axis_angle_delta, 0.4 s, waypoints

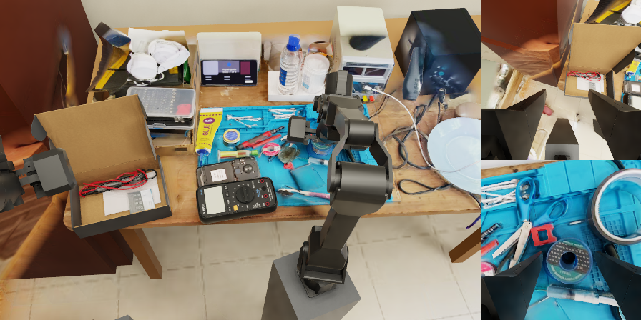R 300 -393 31, 34 -18 -92, -48 -88 0, 67. L 233 224 313, 61 1 -79, 1 -100 0, 55. Camera -179 10 859, 51 -19 -84, -36 -93 0

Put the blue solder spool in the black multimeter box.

right position: 0.0 0.0 -0.4; rotation: 0.98 0.06 0.20 0.2; gripper: 1.2
left position: 0.0 0.1 0.0; rotation: 0.63 -0.24 0.73 0.4; gripper: 5.6
